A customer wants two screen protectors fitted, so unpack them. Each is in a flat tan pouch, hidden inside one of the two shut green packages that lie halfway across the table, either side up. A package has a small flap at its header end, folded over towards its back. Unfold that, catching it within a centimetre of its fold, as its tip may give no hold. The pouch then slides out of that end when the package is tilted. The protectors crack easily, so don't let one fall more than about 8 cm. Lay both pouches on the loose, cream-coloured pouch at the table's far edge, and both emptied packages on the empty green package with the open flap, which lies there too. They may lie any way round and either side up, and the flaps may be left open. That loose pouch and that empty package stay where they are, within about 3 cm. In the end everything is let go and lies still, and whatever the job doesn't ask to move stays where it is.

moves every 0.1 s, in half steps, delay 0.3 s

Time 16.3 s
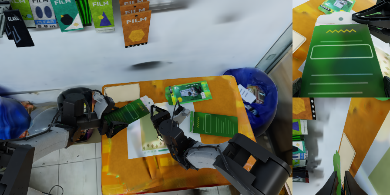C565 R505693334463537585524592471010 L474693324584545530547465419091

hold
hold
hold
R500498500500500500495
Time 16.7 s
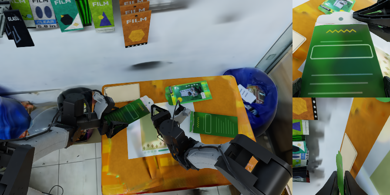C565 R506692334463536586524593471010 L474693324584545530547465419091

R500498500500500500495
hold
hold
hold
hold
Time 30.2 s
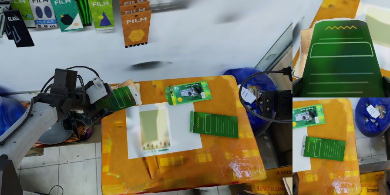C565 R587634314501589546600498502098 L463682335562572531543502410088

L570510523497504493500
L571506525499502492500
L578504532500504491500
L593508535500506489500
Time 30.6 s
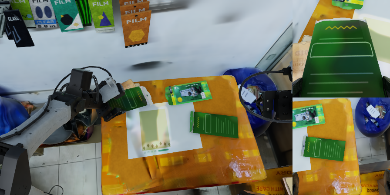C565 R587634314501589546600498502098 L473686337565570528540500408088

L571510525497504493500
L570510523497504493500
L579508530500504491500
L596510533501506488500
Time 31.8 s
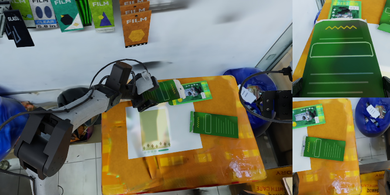C565 R587634314501589546600498502098 L504691348576560524530500405088

L577516515499506494500
L577518515499506492500
L583516524500506491500
L594518528500506491500
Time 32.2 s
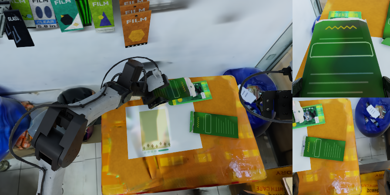C565 R587634314501589546600498502098 L516693352580556521525501403088

L576520514499506494500
L565528508498504495500
L557534509498504495500
L553536511498502495500
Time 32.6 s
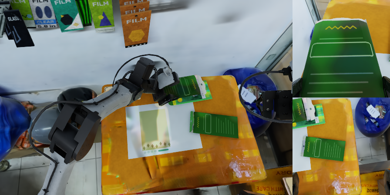C565 R587634314501589546600498502098 L527695356583553520522502402088

L551538505497504497500
L539528500
L530524498
L523526496
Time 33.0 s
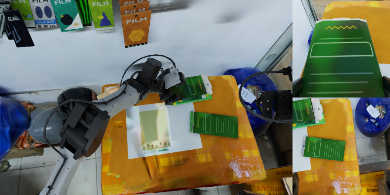C565 R587634314501589546600498502098 L534699359585550518520502402088

L521530497
L521534497
L520534495
L520536495
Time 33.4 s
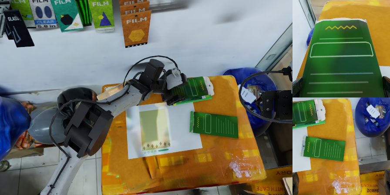C565 R587634314501589546600498502098 L536701359585550517519502402088

L518534496
L517530494
L517524494
L517520494
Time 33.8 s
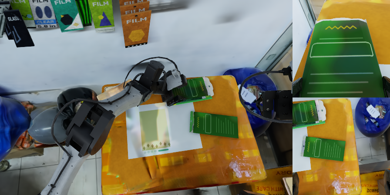C565 R587634314501589546600498502098 L536703359585549517519502402088

L519518494
L517520494
L515516495
L510508498
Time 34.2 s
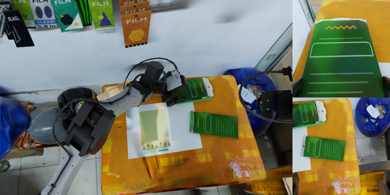C565 R587634314501589546600498502098 L536705359585550517519502402088

L505502502
hold
hold
hold
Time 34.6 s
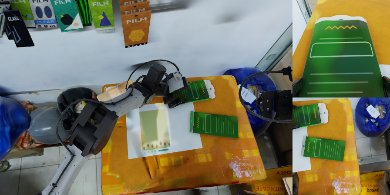C565 R587634314501589546600498502098 L538707358585550516518500402088

hold
R498506501500494500500 L499502503500498500514
R496514502503490501500 L498500501500498500511
R495524502503480501500 L502496505500498500507
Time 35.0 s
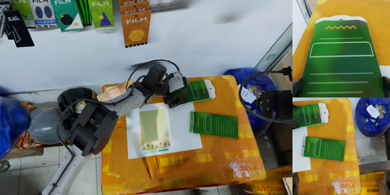C565 R587634314501589546600498502098 L538707358585550516518500402088

R489528500505472502500 L506492508
R482534499511460504500 L509480511
R477540497513452505500 L508474507
R472546497511444506500 L502454499
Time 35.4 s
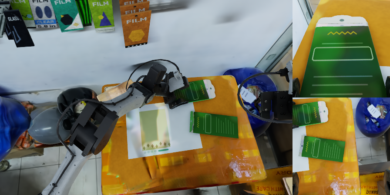C565 R588638315499589545600498505098 L538706359585549517519501402098

R469546499512442508500 L495440489
R468546501514440507500 L484430474491490491500
R466544502517440508500 L475412463486478480500
R466540502519438507500 L468414453479470474500
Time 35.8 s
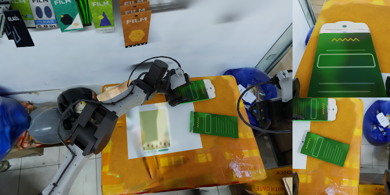C565 R587647316488587547597500524098 L539704360585551516519499402098

R466540502519438509500 L466432450472466473500
R469544503518438510500 L463458449466464474495
R469550505516440510500 L461476448461464476495
R470552507518440510500 L458478451461462476494
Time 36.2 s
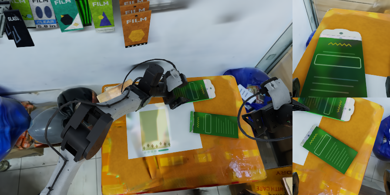C565 R584657316473584546588501548098 L536697355587543523529493404098

R470550507518440510500 L459470453462460475500
R470548507518442510500 L460462455464460475495
R473548508519442509500 L460462456466460474500
R474548505520442511500 L457466458468460473495
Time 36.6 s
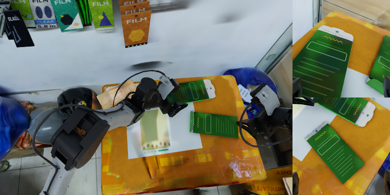C565 R581666317458581541572502570098 L531696346588536532543473414091

R475548507520444511500 L455470459466458474500
R475550507520444511500 L453474460466458474495
R476550506520444511500 L453470460467458471500
R474550505521444512500 L454470462469458470495
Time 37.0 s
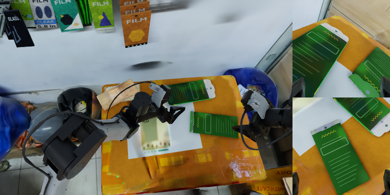C565 R578675318445578531550501587098 L526694338585531542552454428085

R475550507521444512500 L451474461467456471500
R472556511523446512500 L450474461470456472495
R471562513524450509500 L448472462470456472500
R474536516521464508500 L458474480479466479500
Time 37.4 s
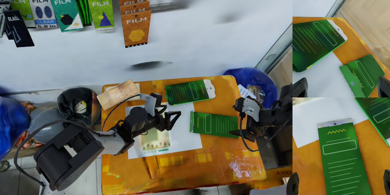C565 R577685318437575520530499596098 L522693331581528552557439445080

R475538513517476508500 L458474480481466478500
R475548512512486508500 L453476473478464477500
R474538505506492508500 L449478460475460474493
R476520491498496510500 L446474459473458470493
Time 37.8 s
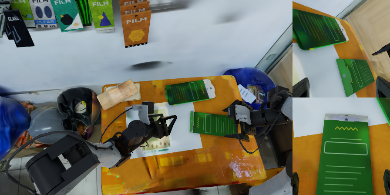C565 R574697318431572509506493600098 L518692323573528563557424467076

R483500497500496509500 L443478462472456471493
R484498499501498508500 L440482464472454471500
R487498500501498508500 L442484465474456472495
R486498498501498508500 L445486470477460473500
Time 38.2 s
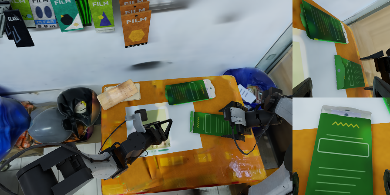C565 R573702320431572509502489599098 L514690316565528570551415486069

R488498499501498506500 L448488477479464479500
R490500498 L455490488486472484500
R495500498 L459488488492476486500
L461494487491480491500
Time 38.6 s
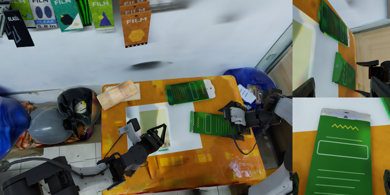C565 R572702320429570510502489599098 L510688309556532577542409507063

L462496484491482491500
L464492483491482491500
L464494483491482491500
L464494483491484491500
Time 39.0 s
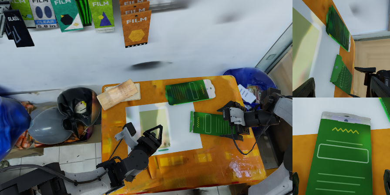C565 R571702320428569509502488599098 L508687307550533580535408517063

L466494489495486494500
L471496494498490496500
L474498496500494500500
L474500496
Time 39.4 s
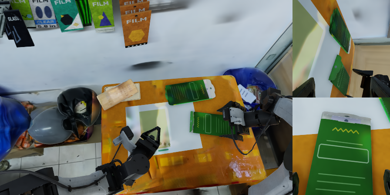C565 R571702320428569509502488599098 L506687305546535581529407523063

L476500496
L476500496
L481498498
L488500499
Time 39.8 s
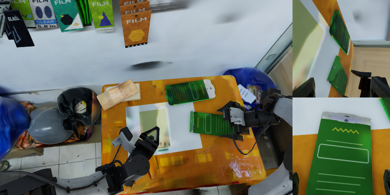C565 R571702320428569509502488599098 L506686305545535582527407525063

L493500499
hold
hold
hold
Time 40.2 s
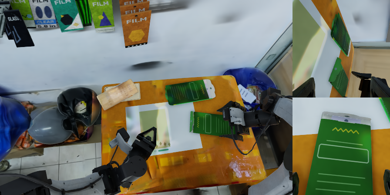C565 R571702320428569509502488599098 L503686304544535583527407525063

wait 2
R504512498
R505524498
R505534498
R504532500
R503522503
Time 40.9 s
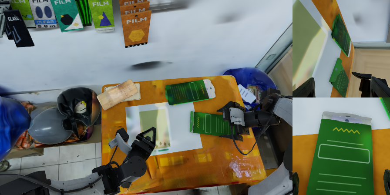C565 R571703319428569509502489599098 L503686304544535583527407525063

R504516505
R504516505
R504512505
R504508505
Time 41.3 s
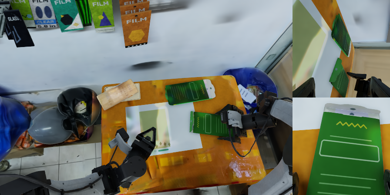C565 R570707318428569508501490600098 L503686304544535583527407525063

R506504513
R506502517
R508502518
R510500522
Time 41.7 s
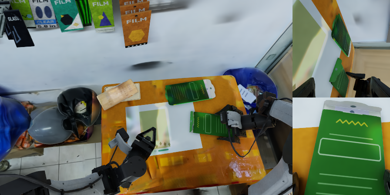C565 R570708319428569508501490599098 L503686304544535583527407525063

R511498524
R511498524505502496500
R513498523505502496500
R512498521505502496500
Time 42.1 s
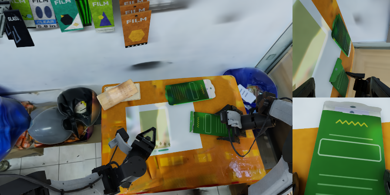C565 R570709319427568507502491600098 L503686304544535583527407525063

R512498521506502495500
R512496521506502495500
R509498516505500496500
R507498510
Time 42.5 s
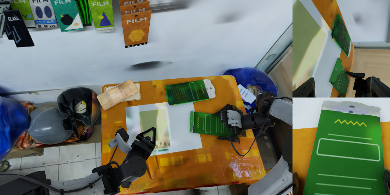C565 R570709319427568507502491600098 L503686304544535583528407525063

R502500505
hold
hold
R501502502495506502500
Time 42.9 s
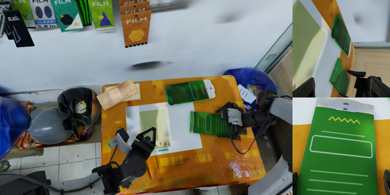C565 R571708321428569509502489599098 L503686304544535583528407525063

R501504502490512502500
R499506503486516502500
R497508499482516504500
R498508496482516504500
R498508496484514503500
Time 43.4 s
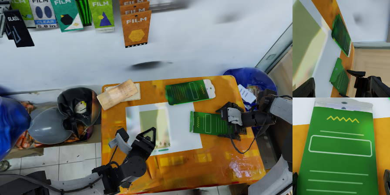C565 R572709322428569509504491600098 L503686304544535583528407525063

R498504496490508502500
R496504495495504502500
R497502497496502502495
R496502495496502502495
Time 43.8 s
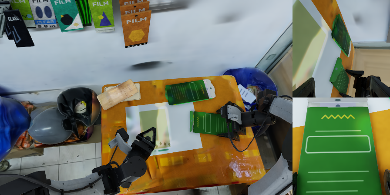C565 R572709322429569509511498599098 L503686304544535583528407525063

R498502496496502502495
R498502496498500501495
R498502496498500501495
R498502496498500501495
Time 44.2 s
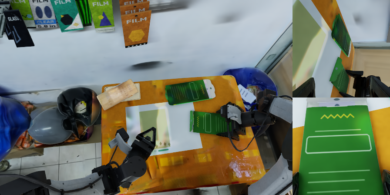C565 R572710322429569509513500599093 L502686304544535583528407525063

R498502496498500501495
R500502496
R500496496500500504509
R500490496501498513500
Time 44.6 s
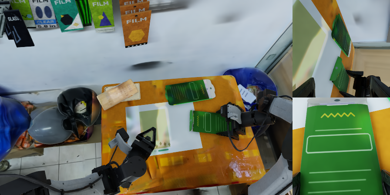C565 R571709322428569510514500599090 L502686304544535583528407525063

R489466494499502516500
R480444496499506518500
R455440498498516514500
R431440498495524513500
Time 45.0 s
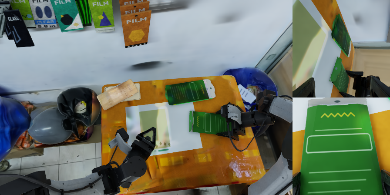C565 R571709321426567508513502599090 L502686304544535583528407525063

R422442492491528513500
R414446484481532517500
R414452480476536520500
R418452478473534519500
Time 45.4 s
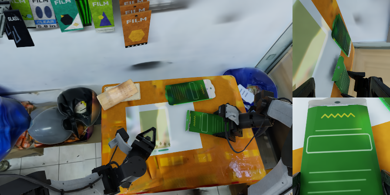C565 R567706320425566510518505598090 L502686304544535583528407525063

R417452476472536520500
R415454477472536520500
R420458475471534518500
R421462472466536518500 L508504507
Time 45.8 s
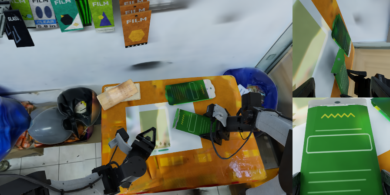C565 R552702318425564517532512594090 L502686304544535583528407525063

R422466474467538515500 L515508513
R428470473468536512500 L518510516
R460478481474528510500 L533514529
R487486491481520506500 L544510539
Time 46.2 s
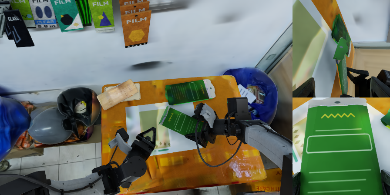C565 R538697315424561522543523587090 L503686304544535583528407525063

R499488498491512504500 L542508540
R499484498500506504500 L533508538
R498484496 L527506536
R497484497 L525504535
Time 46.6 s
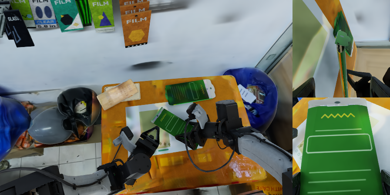C565 R532696312425562523553535577090 L506689307544536582529408525063

R497484497 L523504531
R497490499 L521502528
R497494497 L521502528
R498498496 L520502528
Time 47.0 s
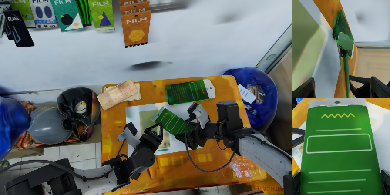C565 R532695312425562524554536576090 L509691310544536582529408525063

L520504528
L517502523
L515500518
L512498517
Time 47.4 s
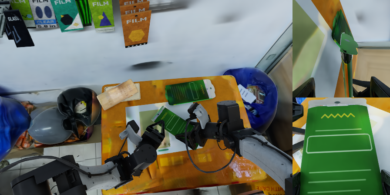C565 R532694312425561525554535576090 L510692313544536582529408525063

L512498517
L512496517
L507498510
L504498505
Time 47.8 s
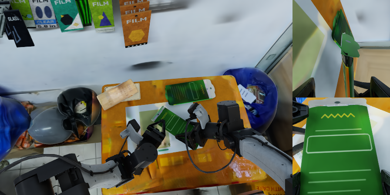C565 R532694312425561525554535576090 L511692314544536582529408525063

L502500504
hold
hold
hold
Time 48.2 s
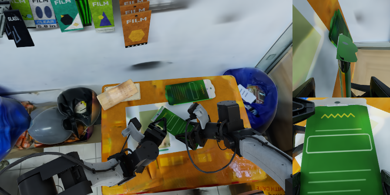C565 R532694312424560525554536576090 L512692315544535582528407525063

hold
L499496498498496496500
L498492496495494494500
L498492496495494494460
L496492500497494493460
L496488502499494494469
L496488500499494494486
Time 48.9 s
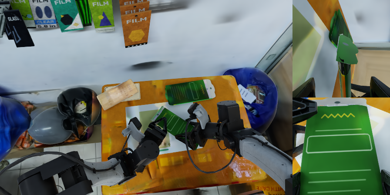C565 R532694312424560525553535577090 L512692315544536582528407526052

L495492498500494496494
L493492499498494496500
L491492500
L493492499
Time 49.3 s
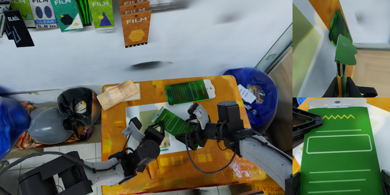C565 R532694312424561525554535577090 L513692316544536582526407527011

L484494509
L475494518
L467496524
L460498529
